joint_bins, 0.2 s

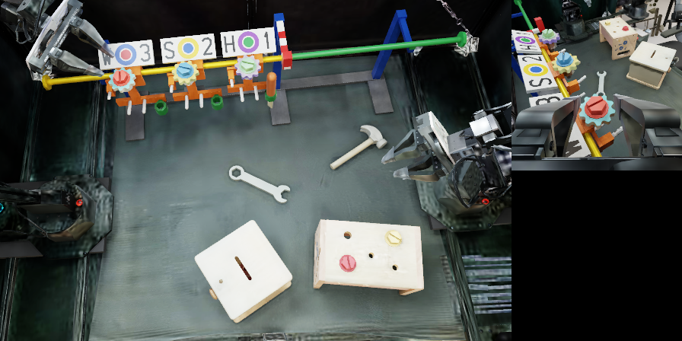R joints 4 -62 52 2 48 -62, -20 -241 260, -8 78 -63, -43 -59 -68, 37. L joints 90 -14 18 -61 110 108, 201 291 334, -39 -82 -42, -89 45 -6, 36. Camera -309 23 1003, 37 -1 -93, -6 -100 -2

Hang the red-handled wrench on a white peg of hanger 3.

128 128 128 128 128 128 150 101 117 132 140 108 115 151
